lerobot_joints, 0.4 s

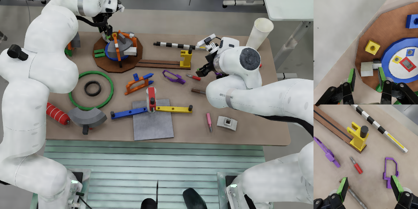R joints 18 -17 4 -156 2 173 -19, 485 -217 133, 52 19 -83, 60 -78 20, 82. L joints -17 37 8 -78 -6 116 41, 713 269 54, 0 0 -100, -72 -69 0, 52. Camera -150 0 1036, 44 0 -90, 2 -100 1
{"right_j1.pos": 18.0, "right_j2.pos": -17.2, "right_j3.pos": 4.4, "right_j4.pos": -156.1, "right_j5.pos": 2.3, "right_j6.pos": 173.1, "right_j7.pos": -18.6, "right_grip.pos": 100, "left_j1.pos": -16.5, "left_j2.pos": 37.4, "left_j3.pos": 7.8, "left_j4.pos": -78.0, "left_j5.pos": -5.6, "left_j6.pos": 116.2, "left_j7.pos": 40.9, "left_grip.pos": 63}

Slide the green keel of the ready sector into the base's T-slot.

{"right_j1.pos": 18.0, "right_j2.pos": -17.2, "right_j3.pos": 4.4, "right_j4.pos": -156.1, "right_j5.pos": 2.3, "right_j6.pos": 173.1, "right_j7.pos": -18.6, "right_grip.pos": 100, "left_j1.pos": -14.4, "left_j2.pos": 30.7, "left_j3.pos": 8.6, "left_j4.pos": -77.4, "left_j5.pos": -5.0, "left_j6.pos": 108.9, "left_j7.pos": 41.3, "left_grip.pos": 62}
